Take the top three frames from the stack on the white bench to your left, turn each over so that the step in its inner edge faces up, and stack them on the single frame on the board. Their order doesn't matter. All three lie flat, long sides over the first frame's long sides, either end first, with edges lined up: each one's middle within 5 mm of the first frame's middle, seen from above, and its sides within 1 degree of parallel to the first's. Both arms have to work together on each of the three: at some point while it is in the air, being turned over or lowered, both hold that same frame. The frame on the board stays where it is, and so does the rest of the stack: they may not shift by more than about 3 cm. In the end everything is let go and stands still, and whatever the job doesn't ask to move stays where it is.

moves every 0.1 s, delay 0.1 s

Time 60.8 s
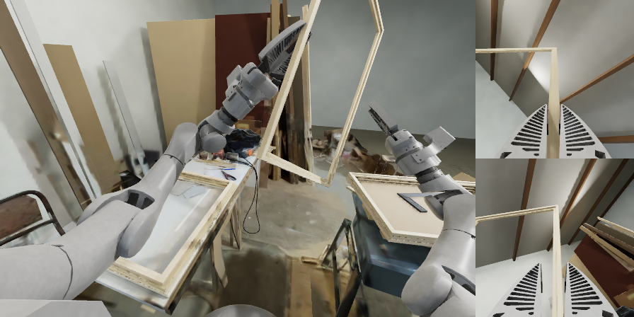C526 R612533418468447578558554560044e574584300 L535484381565424491432448447022e434564318 E500527

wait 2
R496500504
R493500508
R489502513499500500500
R488504515
R489504513
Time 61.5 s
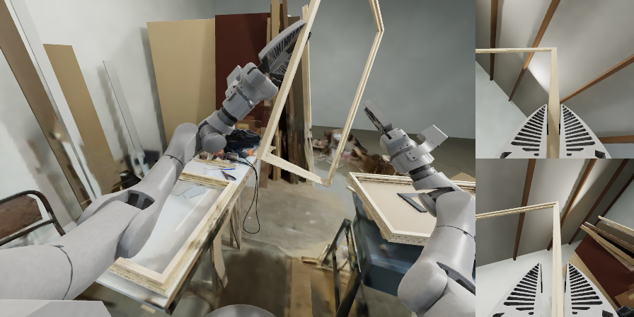C526 R608533421468447578558554561044e572583301 L534484381564424491432448448022e434564318 E500527

R492503511e498501499
R495502507499501500500e500502497
R498504505
R497504504
R495504505
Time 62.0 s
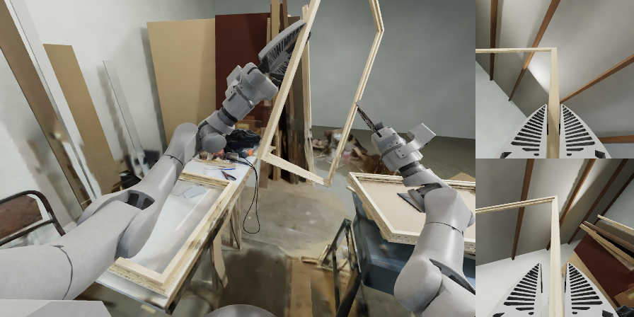C526 R605534425468447579559554560044e571583302 L534484380564424491432448448022e434564318 E500527

R496503506
R497502505
R497502505
R497503505
R498502504499500500460
